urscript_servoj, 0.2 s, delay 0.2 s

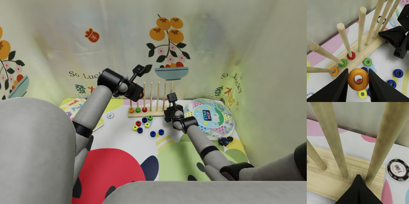R joints -1 -5 -13 -71 -8 16 -6, 634 -26 27, 79 30 -53, 35 -94 0, 0. L joints -10 27 -14 -120 3 69 -32, 580 120 193, 51 -39 -77, -62 -79 -1, 27. Torso joints 690. Base. Camera 67 60 667, 70 0 -71, 0 -100 1
servoj([-0.0138, -0.0951, -0.2220, -1.2390, -0.1429, 0.2829, -0.1120]) # right
rq_move(255) # right
servoj([-0.1744, 0.4632, -0.2454, -2.0857, 0.0601, 1.2021, -0.5668]) # left
rq_move(178) # left
set_torso([0.690])
set_base([0.000, 0.000, 0.0000])

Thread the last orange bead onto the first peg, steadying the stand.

servoj([-0.1973, 0.3555, -0.1594, -2.1217, 0.0682, 1.3812, -0.4711]) # left
rq_move(193) # left
